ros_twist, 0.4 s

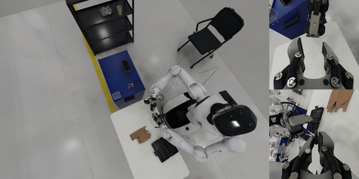R 368 -300 191, 53 81 -26, 30 -46 -84, 10. L 375 -255 201, -6 -93 -36, -87 22 -44, 42. Camera 641 -246 1531, -15 -27 -95, -88 48 0

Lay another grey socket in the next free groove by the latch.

right_twist: {linear: {x: 0.000, y: 0.001, z: 0.000}, angular: {x: 0.01, y: 0.00, z: -0.01}}
right_gripper: {position: 0.000}
left_twist: {linear: {x: 0.000, y: -0.012, z: -0.004}, angular: {x: -0.01, y: 0.01, z: 0.01}}
left_gripper: {position: 0.043}
